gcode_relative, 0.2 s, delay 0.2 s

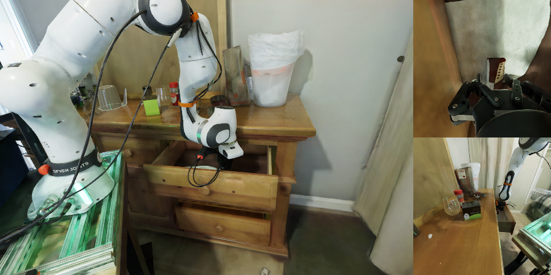R 477 66 -242, -3 -2 -100, 62 79 -4, 70. Camera 222 -584 342, 25 86 -45, 95 -32 -8

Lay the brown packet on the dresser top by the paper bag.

G91 G1 X-0.5 Y-0.1 Z2.1 A0.2 B0.1 C-0.1 S10.2
